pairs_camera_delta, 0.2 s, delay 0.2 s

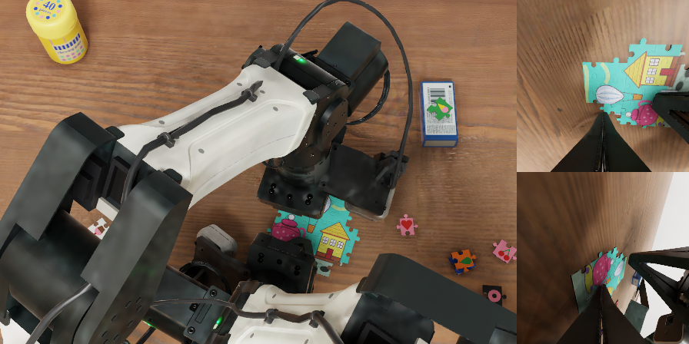R 45 81 877, 35 -46 82, 14 -84 -53, 0. L 51 18 889, 8 34 94, -32 90 -30, 0. Camera 850, -5 -40 -92

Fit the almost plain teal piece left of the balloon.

R: position x=+6 y=+23 z=+18 rotation rx=-6.1 ry=-0.7 rz=+0.0 | L: position x=-4 y=+25 z=+21 rotation rx=-4.7 ry=-1.5 rz=+0.9
